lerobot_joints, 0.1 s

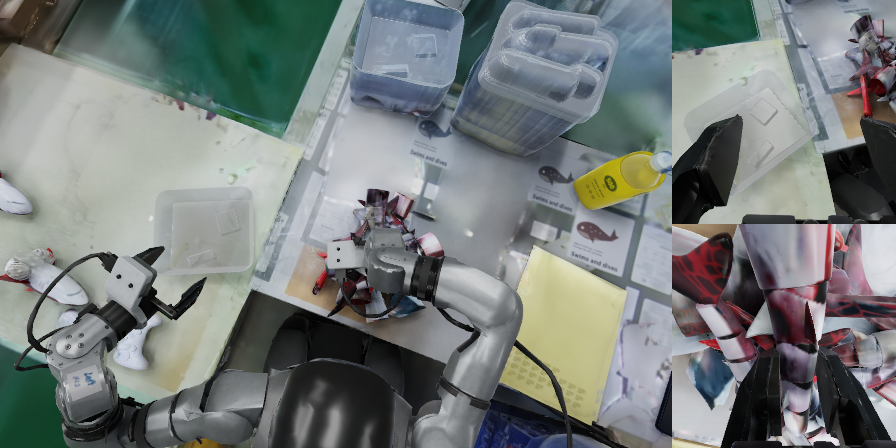R joints -108 -34 90 -10 54 66 42, 251 -30 72, 1 -1 -100, 98 21 1, 22. L joints 39 66 106 -36 -63 86 -59, 161 276 231, 75 -33 -58, -38 -92 4, 80. Camera 149 39 858, 20 2 -98, 19 -98 2
{"right_j1.pos": -108.5, "right_j2.pos": -34.0, "right_j3.pos": 90.5, "right_j4.pos": -10.3, "right_j5.pos": 53.8, "right_j6.pos": 66.1, "right_j7.pos": 41.6, "right_grip.pos": 28, "left_j1.pos": 39.0, "left_j2.pos": 65.9, "left_j3.pos": 105.6, "left_j4.pos": -35.7, "left_j5.pos": -63.3, "left_j6.pos": 85.5, "left_j7.pos": -58.9, "left_grip.pos": 100}

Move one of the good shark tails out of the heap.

{"right_j1.pos": -115.3, "right_j2.pos": -37.0, "right_j3.pos": 89.6, "right_j4.pos": -11.7, "right_j5.pos": 55.0, "right_j6.pos": 66.7, "right_j7.pos": 48.2, "right_grip.pos": 0, "left_j1.pos": 39.0, "left_j2.pos": 65.9, "left_j3.pos": 105.6, "left_j4.pos": -35.7, "left_j5.pos": -63.3, "left_j6.pos": 85.5, "left_j7.pos": -58.9, "left_grip.pos": 100}
